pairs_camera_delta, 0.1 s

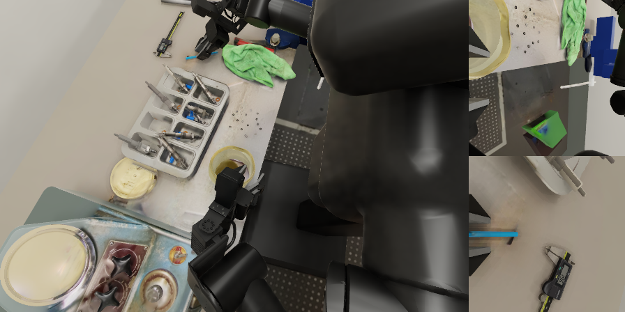R -123 -376 845, -67 38 64, -22 -92 31, 26. L 46 50 608, 48 -54 70, 87 42 -27, 45. Camera 701, 0 -32 -95

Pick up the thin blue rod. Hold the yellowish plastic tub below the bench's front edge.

R: position x=+0 y=+0 z=-1 rotation rx=+0.1 ry=-0.4 rz=+0.1 grip=-26 | L: position x=-1 y=+0 z=+0 grip=-44
